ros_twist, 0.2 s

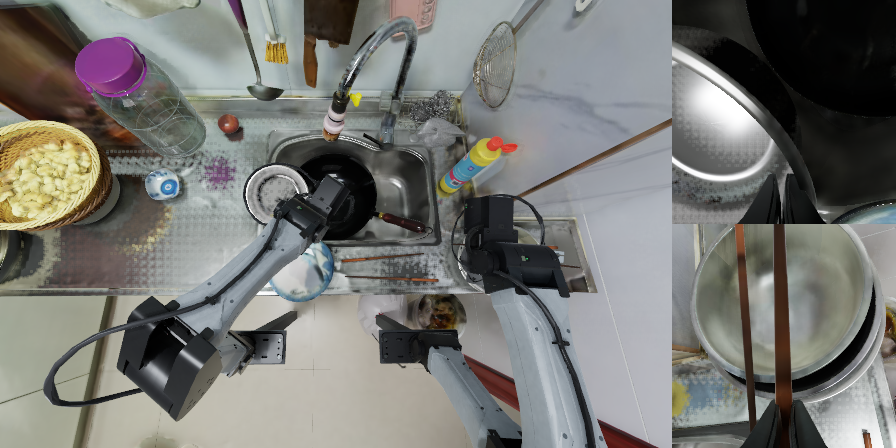R 212 -344 179, 11 -61 -79, -97 11 -22, 7. L 345 90 90, 44 28 -86, -53 -69 -49, 5. Camera 151 0 704, 25 -1 -97, 0 -100 1

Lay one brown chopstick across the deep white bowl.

right_twist: {linear: {x: 0.000, y: 0.000, z: 0.000}, angular: {x: 0.00, y: 0.00, z: 0.00}}
right_gripper: {position: 0.000}
left_twist: {linear: {x: 0.123, y: 0.240, z: 0.060}, angular: {x: -0.31, y: 0.48, z: 0.80}}
left_gripper: {position: 0.000}
